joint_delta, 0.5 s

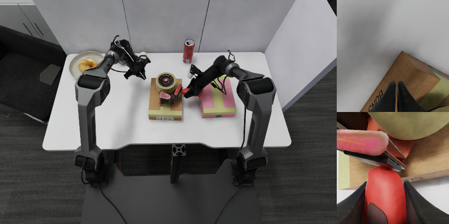R joints 14 119 -80 47 66 -84, 344 -83 100, -18 65 -74, 91 -17 -38, 33. L joints -15 127 -105 -19 67 -36, 443 132 98, 1 -33 -94, 51 -81 29, 0. Camera -187 14 934, 46 -1 -89, 0 -100 1

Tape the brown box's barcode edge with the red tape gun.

R498522513506482481527
